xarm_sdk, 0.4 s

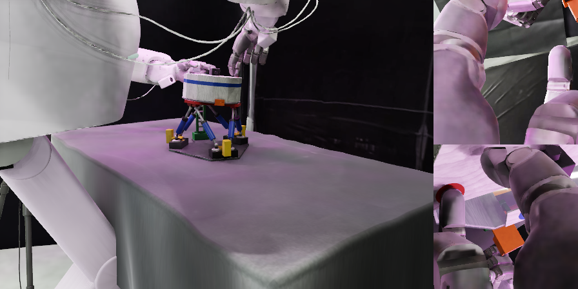R 481 -34 226, -32 18 -93, -85 -49 20, 24, tips -49 -80 195, -46 -111 194, -27 -78 95, -8 -80 90, 11 -87 79. L 499 151 231, -34 -94 -4, 87 -30 -38, 42, tips -54 69 195, -52 122 195, -30 81 94, -8 84 90, 10 90 79. Camera -225 -891 267, 58 78 -22, 80 -60 0
right.set_servo_cartesian([481.0, -34.2, 226.4, 168.0, 18.2, -64.1])
right.set_gripper_position(217)
right.move_thumb(-49.2, -80.4, 195.0)
right.move_index(-46.2, -110.5, 193.8)
right.move_middle(-26.8, -78.5, 95.3)
right.move_ring(-7.6, -80.4, 89.6)
right.move_little(11.1, -87.3, 79.4)
left.set_servo_cartesian([499.2, 150.6, 231.1, -95.8, 67.7, 154.5])
left.set_gripper_position(379)
left.move_thumb(-53.8, 68.8, 195.2)
left.move_index(-52.5, 122.1, 195.4)
left.move_middle(-29.5, 81.1, 93.9)
left.move_ring(-7.7, 83.8, 90.0)
left.move_little(9.9, 89.5, 79.0)

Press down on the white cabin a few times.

right.set_servo_cartesian([479.8, -34.9, 230.3, 167.6, 18.0, -64.0])
right.set_gripper_position(241)
right.move_thumb(-49.0, -80.8, 194.8)
right.move_index(-46.0, -109.9, 193.6)
left.set_servo_cartesian([499.4, 150.6, 231.0, -95.9, 67.6, 154.4])
left.set_gripper_position(407)
left.move_thumb(-53.7, 69.0, 195.2)
left.move_index(-52.2, 121.5, 195.3)
left.move_middle(-29.6, 81.2, 93.8)
